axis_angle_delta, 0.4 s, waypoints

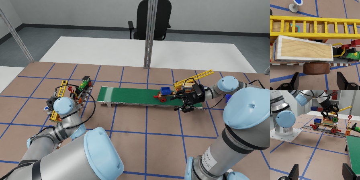R 404 -147 221, -21 93 -31, 97 25 8, 72. L 396 482 166, 56 32 -77, 82 -12 55, 66. Camera -110 57 897, 67 3 -74, 6 -100 1

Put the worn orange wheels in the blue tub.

right position: 0.0 0.0 0.0; gripper: 7.2
left position: 3.7 -4.9 8.7; rotation: 0.88 0.18 -0.45 26.6
